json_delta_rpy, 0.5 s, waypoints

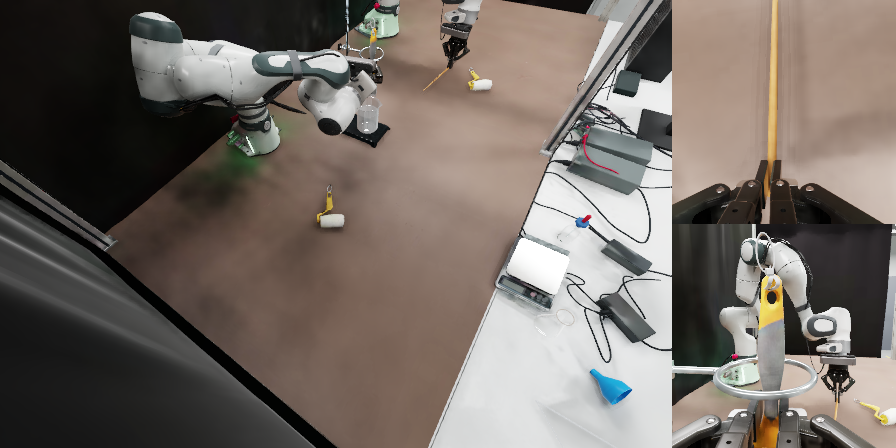R 343 -243 294, -18 98 -1, 98 18 -1, 17. L 458 318 41, -2 -20 -98, -99 13 -1, 6. Camera 844 -1138 868, -35 42 -84, 83 56 -6

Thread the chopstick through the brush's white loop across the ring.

{"right": {"position": {"x": 0.0, "y": 0.1, "z": 0.8}, "rotation": {"roll": 0.2, "pitch": 0.0, "yaw": 0.0}, "grip": 0.00}, "left": {"position": {"x": -41.9, "y": -44.1, "z": 117.6}, "rotation": {"roll": -2.7, "pitch": 1.2, "yaw": 3.7}, "grip": 0.00}}
